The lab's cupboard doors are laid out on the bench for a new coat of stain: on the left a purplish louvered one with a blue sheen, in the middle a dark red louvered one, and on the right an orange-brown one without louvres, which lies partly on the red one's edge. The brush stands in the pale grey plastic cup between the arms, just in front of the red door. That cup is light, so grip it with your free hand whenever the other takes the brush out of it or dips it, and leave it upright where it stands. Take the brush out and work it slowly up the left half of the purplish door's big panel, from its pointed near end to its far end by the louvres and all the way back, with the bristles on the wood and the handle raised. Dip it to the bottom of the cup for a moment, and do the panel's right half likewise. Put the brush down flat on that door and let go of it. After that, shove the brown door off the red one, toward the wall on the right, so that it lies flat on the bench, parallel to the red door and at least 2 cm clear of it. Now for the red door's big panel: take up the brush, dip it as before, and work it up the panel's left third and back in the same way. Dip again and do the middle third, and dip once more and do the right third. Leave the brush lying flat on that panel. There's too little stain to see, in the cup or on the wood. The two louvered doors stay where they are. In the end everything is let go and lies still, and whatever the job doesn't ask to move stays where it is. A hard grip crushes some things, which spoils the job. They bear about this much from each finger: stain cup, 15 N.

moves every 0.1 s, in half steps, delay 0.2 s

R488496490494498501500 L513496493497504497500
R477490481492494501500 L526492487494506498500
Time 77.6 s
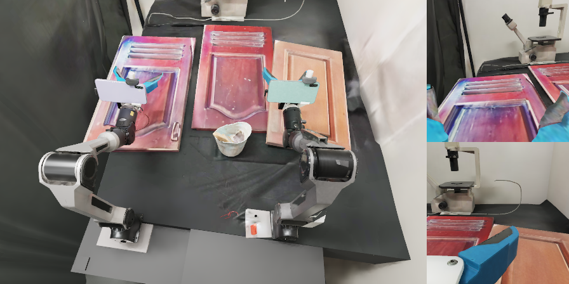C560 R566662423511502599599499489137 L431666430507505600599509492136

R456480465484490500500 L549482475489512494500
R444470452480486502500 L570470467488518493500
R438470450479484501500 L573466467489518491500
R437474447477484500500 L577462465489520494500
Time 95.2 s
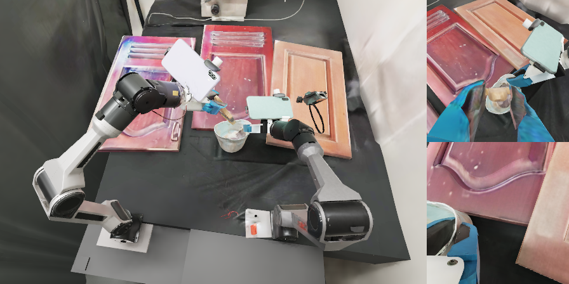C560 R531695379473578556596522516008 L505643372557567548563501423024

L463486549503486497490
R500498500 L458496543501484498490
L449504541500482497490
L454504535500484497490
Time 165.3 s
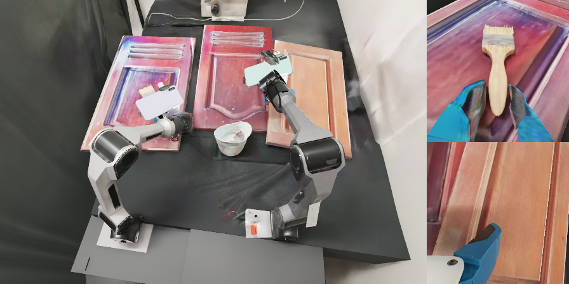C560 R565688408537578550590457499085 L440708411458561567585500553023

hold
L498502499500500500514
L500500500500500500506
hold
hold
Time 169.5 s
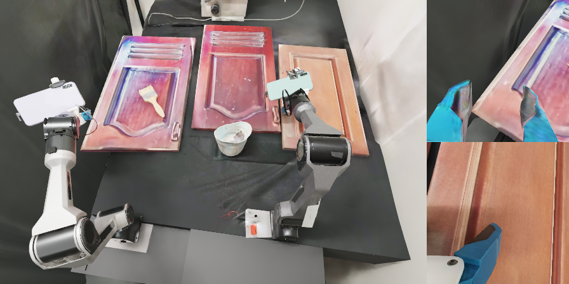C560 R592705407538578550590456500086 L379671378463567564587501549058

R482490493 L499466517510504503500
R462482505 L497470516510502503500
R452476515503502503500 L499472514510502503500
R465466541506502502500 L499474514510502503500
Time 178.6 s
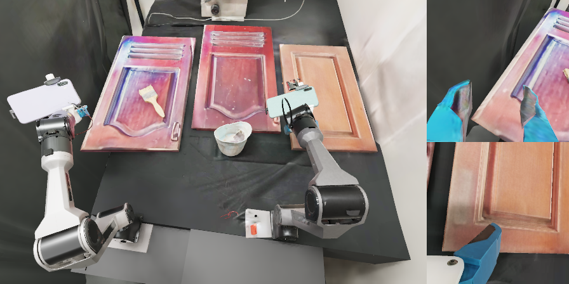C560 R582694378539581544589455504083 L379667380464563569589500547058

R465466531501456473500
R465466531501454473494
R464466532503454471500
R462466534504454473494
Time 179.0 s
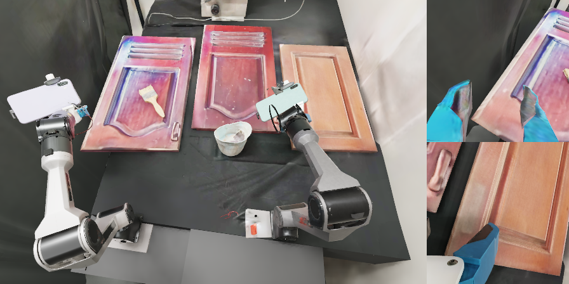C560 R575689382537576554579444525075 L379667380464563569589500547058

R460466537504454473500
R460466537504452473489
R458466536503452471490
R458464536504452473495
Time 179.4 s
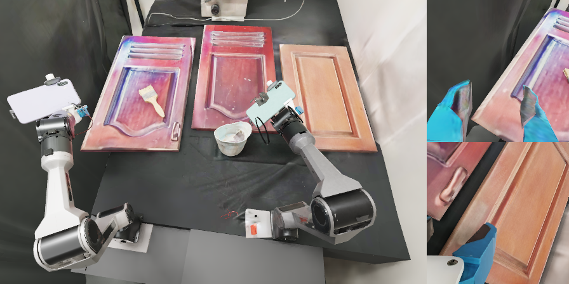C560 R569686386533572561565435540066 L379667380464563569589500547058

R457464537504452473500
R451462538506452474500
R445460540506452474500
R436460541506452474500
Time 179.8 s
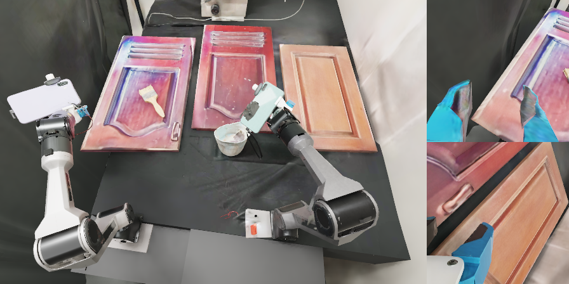C560 R563682390526568569543428554061 L379667380464563569589500547058

R430460539507450475500
R426464538506450477500
R423466538506450477500
R419468537505452478500
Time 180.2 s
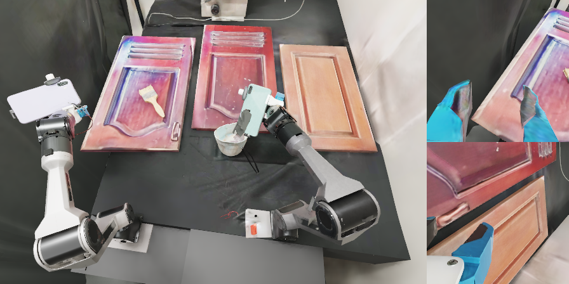C560 R552676395515563576515423562061 L379667380464563569589500547058

R419472537503452477500
R418474534503452477500
R418474534503452477500
R418474534505452478500
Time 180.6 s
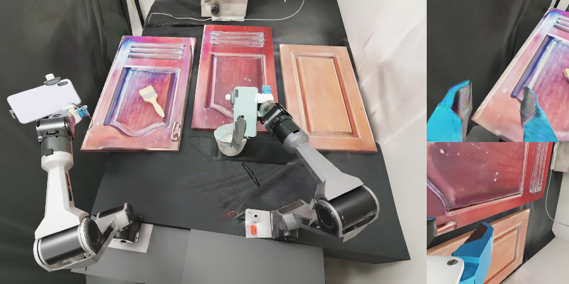C560 R542673398505562579492422562061 L379667380464563569589500547058

R418472534505452478500
R418472534505452478500
R417472533505452478500
R418472534506452477500
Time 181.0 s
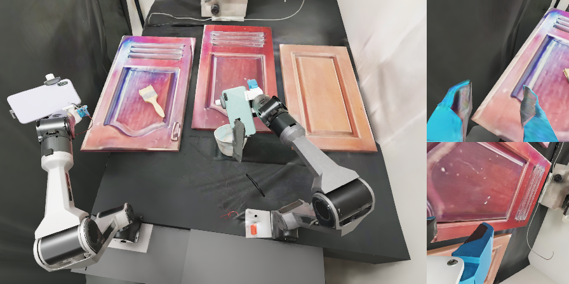C560 R529669403491562578464425555061 L379667380464563569589500547058

R418470534506452477500
R418474531506454477500
R416478527504454475500
R410488520506458477500
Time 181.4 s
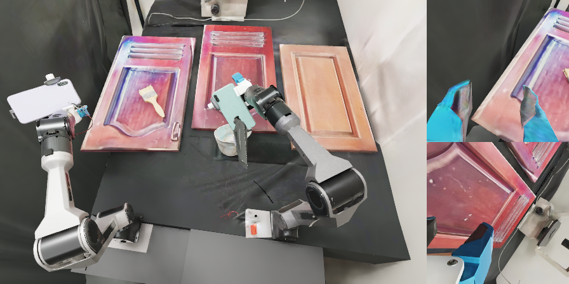C560 R519665407480562576444429543061 L379667380464563569589500547058

R408496515509462476500
R424500511508472481500
R424502511509474482500
R423500512514474480500
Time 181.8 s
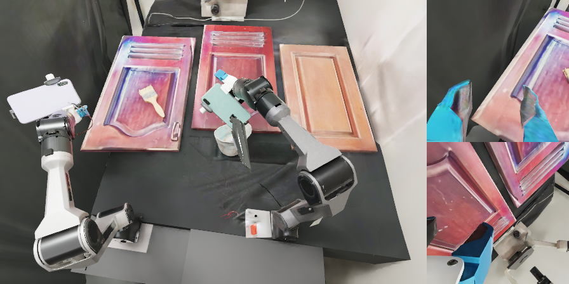C560 R504665408471563572429436528061 L379667380464563569589500547058

R423500512514474480500
R417498513516474480500
R411494515516472480500
R416494515515474481500
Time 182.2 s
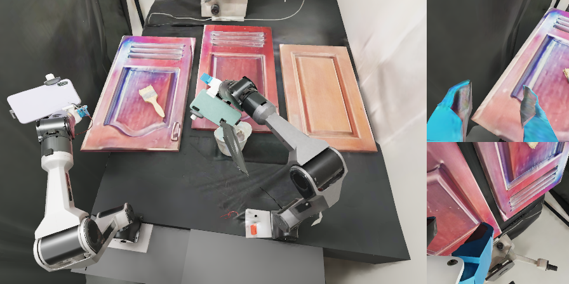C560 R493666408468564570420443515061 L379667380464563569589500547058

R413494515515472481500
R412496514516472480500
R417498510516474480500
R416500509516474480500
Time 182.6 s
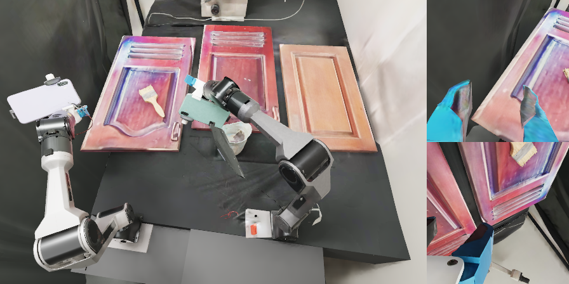C560 R479667409464563569413450499061 L379667380464563569589500547058

R414500511515472479500
R420498510514474480500
R418502509515474479500
R414508508515472479500
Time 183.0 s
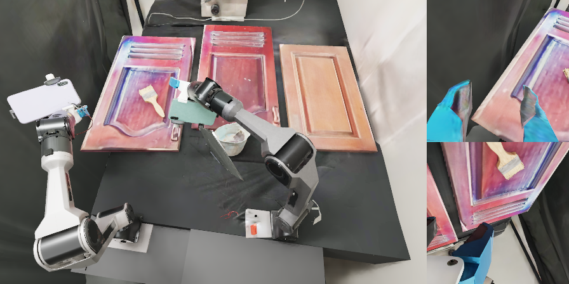C560 R466667409460562567410461483061 L379667380464563569589500547058

R424508508514476480500
R428524509514474476495
R433538510516474474500
R446536510513478477500
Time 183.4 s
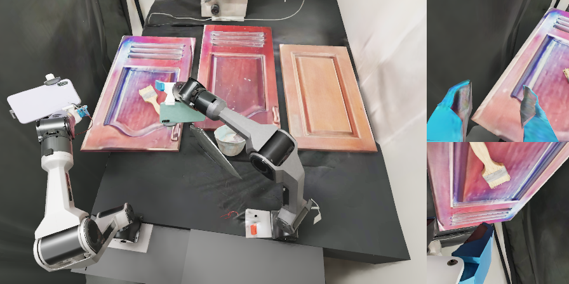C560 R454670409458563565409472469059 L379667380464563569589500547058

R450546511513478477500
R446550513514476476500
R454542512515478479500
R460548511512482482500
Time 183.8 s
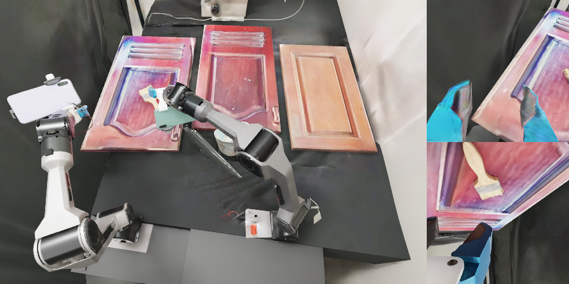C560 R446679410459566563411486456056 L379667380464563569589500547058

R467548509510486488500
R468544510509488492500
R471538510508490493500
R475532508507492495500
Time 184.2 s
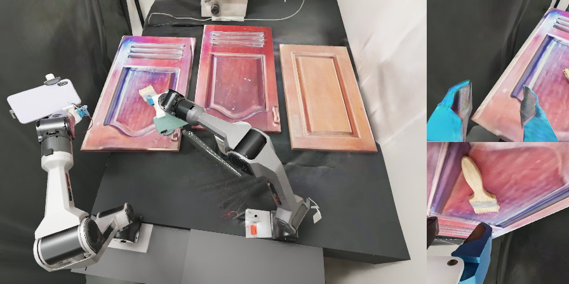C560 R442688411460568561414496449056 L379667380464563569589500547058

R481530505505494497500
R483522505504494498500
R485516506504496501500
R488518506
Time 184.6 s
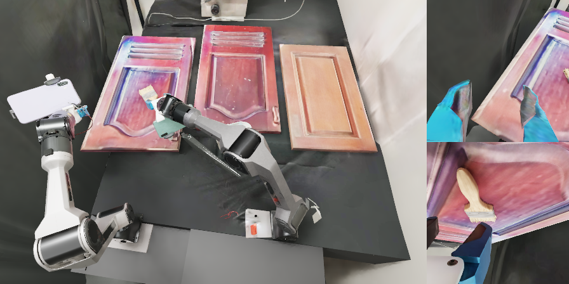C560 R441694411461569561415499447056 L379667380464563569589500547058

R489520504
R489520504
R489518504503498500500
R489512504
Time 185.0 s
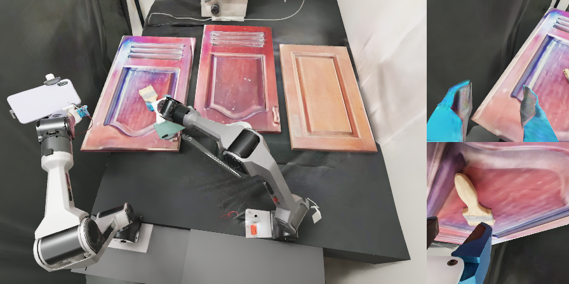C560 R441697411461569561416500446056 L379667380464563569589500547058

R487506503
R487500503
R487498503
R489498504
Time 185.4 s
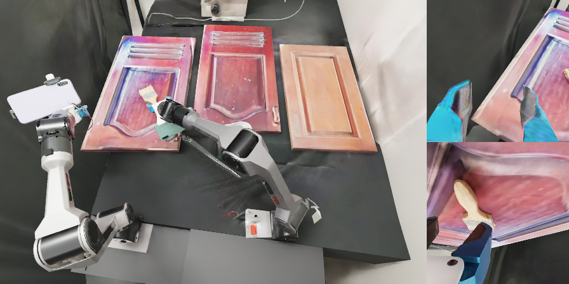C560 R441699411462570561416500446056 L379667380464563569589500547058

R489498504
R490496502
R492496501
R494496501
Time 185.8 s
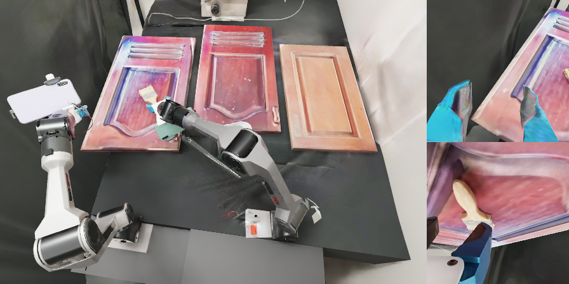C560 R440699411461569561416501446056 L379667380464563569589500547058

hold
hold
hold
hold
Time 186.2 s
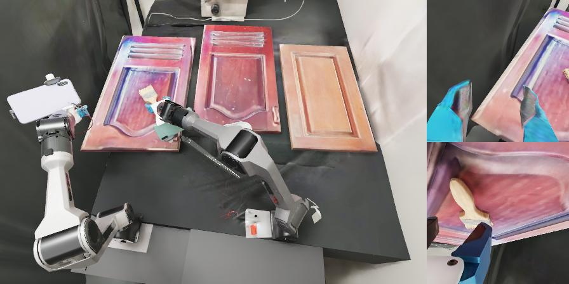C560 R439699411460568561416500446056 L379667380464563569589500547058

R502506501
R502512501
R502524501500498500500
R506538499
R508546499497498497488
R508544499497500497488
R509536502498500499494
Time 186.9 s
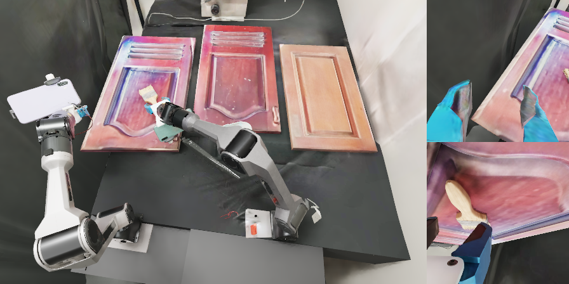C560 R438702411459568561417500444050 L379667380464563569589500547058

R509530505
R509526505
R512526504
R512522504
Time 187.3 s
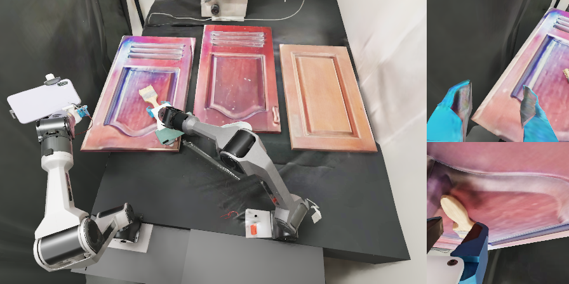C560 R438706411458568561418500443045 L379667380464563569589500547058

R513524503
R513526503
R513522503
R513516503
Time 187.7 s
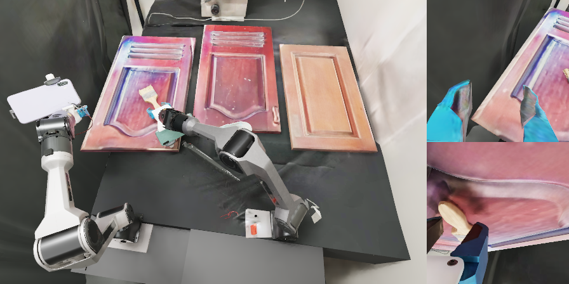C560 R438708411458567561418500443045 L379667380464563569589500547058

R513512503
R512510504
R513510503
R513510503
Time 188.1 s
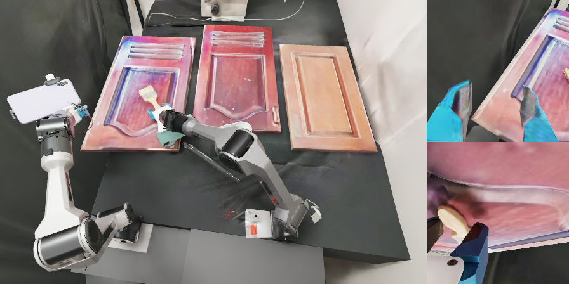C560 R438709411458567561417500444045 L379667380464563569589500547058

R510508503
R507504503
R504502501
hold
hold
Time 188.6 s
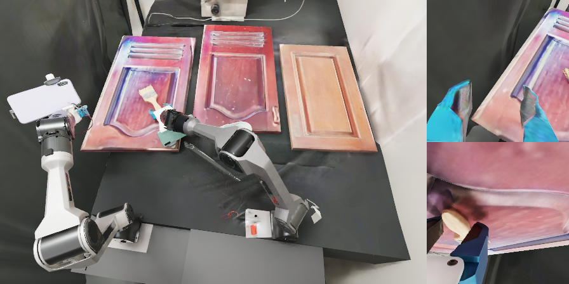C560 R439710411459568561417500444045 L379667380464563569589500547058

hold
hold
R500500500498500499460
R500500500498500499460
R500500500498500499471
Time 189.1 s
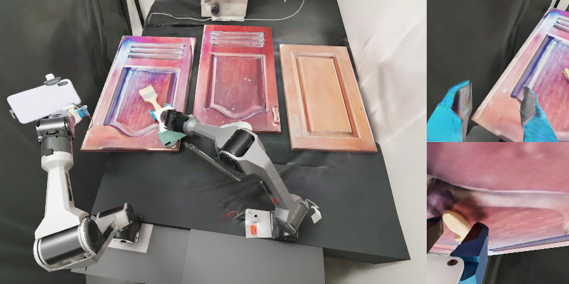C560 R439710411459568561417500444028 L379667380464563569589500547058

R500500500500502500475
R500490500500502500475
R500480500500502500475
R501456498
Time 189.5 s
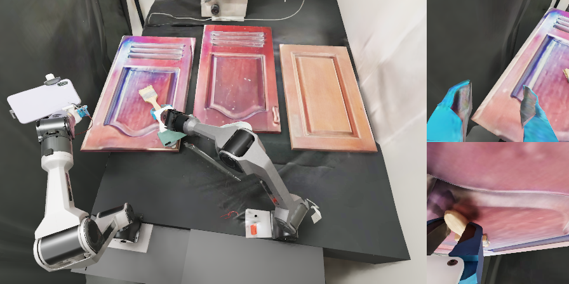C560 R439710411459568560417500444026 L379667380464563569589500547058

R497432497
R504410495498504509490
R507388495499508517490
R501404496502506517490
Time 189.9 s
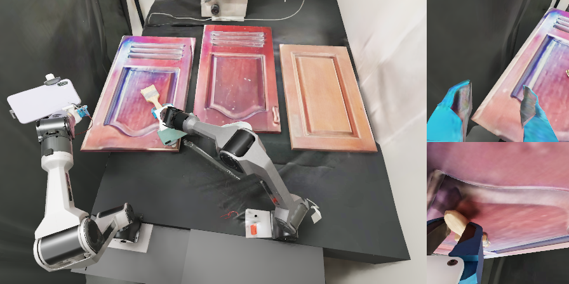C560 R442706411462571560416501446026 L379667380464563569589500547058

R510406498501510521490
R521406496496516527490
R524418496494518526490
R529414495495520529490
